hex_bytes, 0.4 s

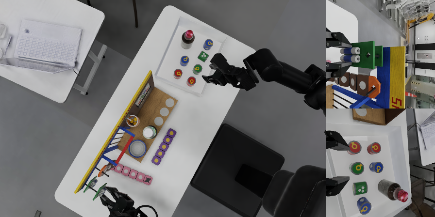R 216 1011 267, -47 82 33, 58 0 82, 54. L -230 921 -259, -77 45 45, 50 -1 87, 30. Camera 1151, 0 100 9, 100 0 0

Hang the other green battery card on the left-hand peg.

8008008008008008007E6820808887800800800E94
